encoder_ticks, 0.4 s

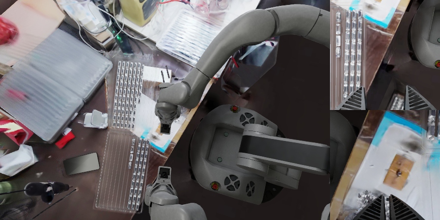R joints 39 -7 -114 -75 37 -49 52, 503 13 48, -1 0 -100, 98 18 -1, 7. L joints -78 69 140 -121 -36 50 -50, 449 298 171, 7 -7 -99, -98 -19 -6, 59. Camera 448 220 1153, 7 -21 -97, -96 -29 0
2494,1973,748,1197,2466,1485,2640,7,1161,2833,3646,668,1638,2613,1477,59

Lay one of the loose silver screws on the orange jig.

2473,2035,736,1292,2438,1542,2670,0,1161,2833,3646,668,1638,2613,1477,60
